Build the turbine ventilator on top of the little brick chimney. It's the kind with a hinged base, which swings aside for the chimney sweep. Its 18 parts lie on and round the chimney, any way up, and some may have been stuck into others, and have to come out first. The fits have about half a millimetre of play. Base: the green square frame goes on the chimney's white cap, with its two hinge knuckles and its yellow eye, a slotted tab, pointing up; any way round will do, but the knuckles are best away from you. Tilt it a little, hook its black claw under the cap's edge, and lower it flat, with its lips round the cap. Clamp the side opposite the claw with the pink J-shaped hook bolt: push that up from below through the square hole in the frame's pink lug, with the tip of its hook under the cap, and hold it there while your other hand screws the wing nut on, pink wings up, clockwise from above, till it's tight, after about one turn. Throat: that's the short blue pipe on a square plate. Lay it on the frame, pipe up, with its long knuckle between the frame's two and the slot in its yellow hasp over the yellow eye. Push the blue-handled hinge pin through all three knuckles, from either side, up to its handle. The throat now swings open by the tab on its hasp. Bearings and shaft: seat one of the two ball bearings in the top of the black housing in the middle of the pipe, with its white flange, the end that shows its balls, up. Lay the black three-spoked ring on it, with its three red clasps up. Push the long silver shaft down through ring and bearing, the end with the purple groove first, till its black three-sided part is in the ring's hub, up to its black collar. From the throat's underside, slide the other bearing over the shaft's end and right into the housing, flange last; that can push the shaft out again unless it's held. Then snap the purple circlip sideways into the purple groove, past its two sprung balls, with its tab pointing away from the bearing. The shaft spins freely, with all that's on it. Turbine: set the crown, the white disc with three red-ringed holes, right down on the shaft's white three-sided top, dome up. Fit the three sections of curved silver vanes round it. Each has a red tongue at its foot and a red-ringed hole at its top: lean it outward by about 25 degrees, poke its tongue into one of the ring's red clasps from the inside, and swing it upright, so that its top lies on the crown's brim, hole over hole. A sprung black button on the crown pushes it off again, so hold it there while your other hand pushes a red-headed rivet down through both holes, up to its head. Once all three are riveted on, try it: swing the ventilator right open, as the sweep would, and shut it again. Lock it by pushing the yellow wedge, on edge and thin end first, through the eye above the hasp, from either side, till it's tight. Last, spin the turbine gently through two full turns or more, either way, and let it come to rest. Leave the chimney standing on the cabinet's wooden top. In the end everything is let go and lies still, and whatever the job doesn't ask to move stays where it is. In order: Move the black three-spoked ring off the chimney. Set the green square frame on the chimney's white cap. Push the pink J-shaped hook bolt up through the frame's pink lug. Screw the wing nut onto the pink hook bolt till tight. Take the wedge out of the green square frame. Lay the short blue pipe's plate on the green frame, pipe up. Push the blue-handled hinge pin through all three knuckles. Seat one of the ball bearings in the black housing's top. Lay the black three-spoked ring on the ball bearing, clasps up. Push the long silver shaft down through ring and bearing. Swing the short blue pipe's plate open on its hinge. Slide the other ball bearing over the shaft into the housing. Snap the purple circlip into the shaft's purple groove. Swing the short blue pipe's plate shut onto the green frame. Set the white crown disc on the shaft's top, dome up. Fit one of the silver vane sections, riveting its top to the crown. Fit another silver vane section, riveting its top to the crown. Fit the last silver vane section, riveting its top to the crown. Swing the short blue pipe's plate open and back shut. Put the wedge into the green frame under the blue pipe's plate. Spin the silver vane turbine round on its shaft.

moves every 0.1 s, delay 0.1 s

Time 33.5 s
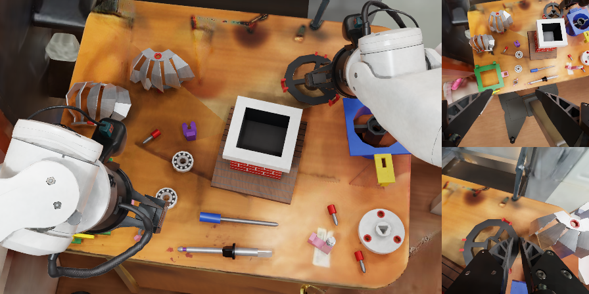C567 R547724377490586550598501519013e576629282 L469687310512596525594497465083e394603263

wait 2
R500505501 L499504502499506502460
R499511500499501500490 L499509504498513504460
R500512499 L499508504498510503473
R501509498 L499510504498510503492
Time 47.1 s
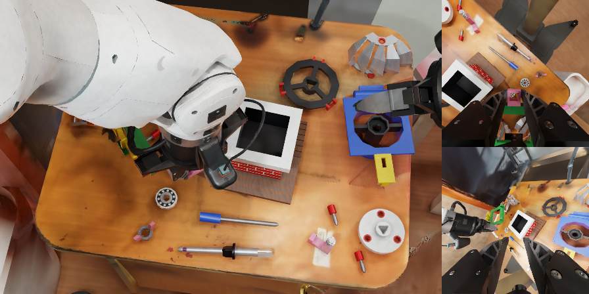C567 R545677337426565519566566535030e617605258 L491700327496600497413495452024e457573296

L511496503500508499490
L513497502499511499490
L516497503499512498490
L510498503500507499490
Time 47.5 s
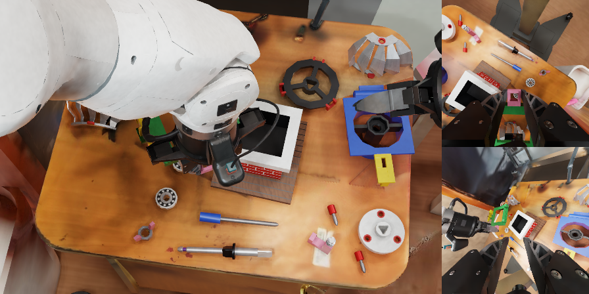C567 R545677337426564519566566535030e617605258 L497699328497600496406496467024e460573296

L511498502500507499490
L513499502499511499490
L515499502499512498490
Re500494503 L510499502499507499490
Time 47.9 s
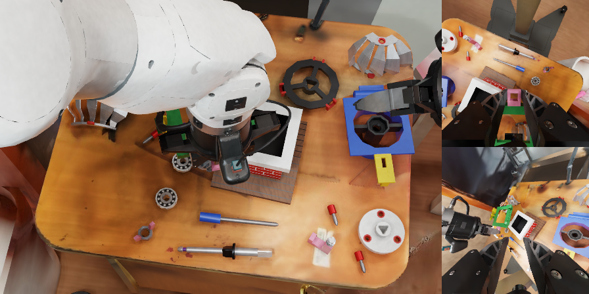C567 R545677337426564519566566535030e617605258 L500698328497600495402496479024e463574296

Re500494503 L509500502499506499490
L510500502499508499490
L511500502499509499490
L511500502500508498490
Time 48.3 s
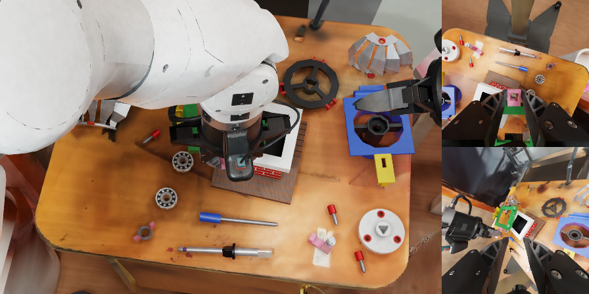C567 R545677337426565519567566535030e617604258 L504699328497600493400497493024e465576296

L508500502500505498490
L506500501499505499490
L507501501499506499490
L508501501500506499490
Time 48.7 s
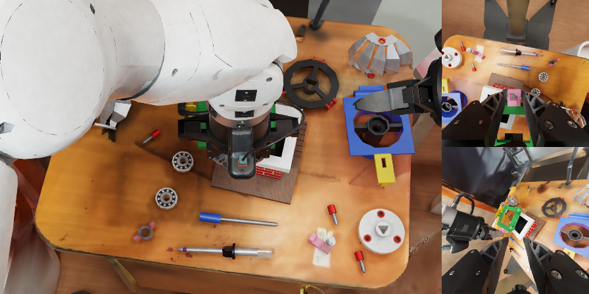C567 R545677337426564519566566535030e617604258 L507699329498600492400498501024e467577296

L507501501500506499490
L506501501500505499490
L506501501500504499490
L505500501499504499490e497507502
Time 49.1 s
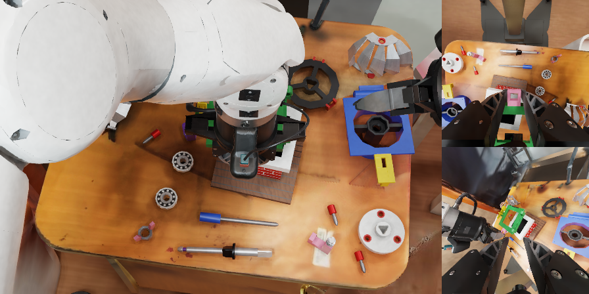C567 R545677337426564519566566535030e617603258 L509700329498600492400499509024e468579296

L505500501499505499490e496508502
Re500495503 L504501502500504499490
Re500494503 L505501501500504499490
L506501501499504499490
